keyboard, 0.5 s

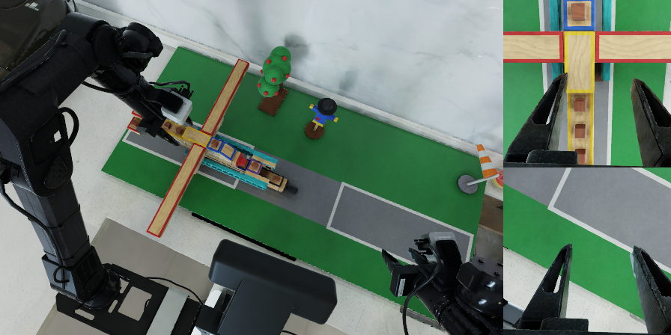R 296 556 -14, -5 83 56, 100 1 6, 49. L -153 535 244, 45 87 -21, -42 0 -91, 49. Camera 740, 0 96 29, 100 0 0

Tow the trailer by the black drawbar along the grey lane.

R> a45 f23 w44 i3 q18 j2 z5 L> d17 r3 s5 k8 l18 z6
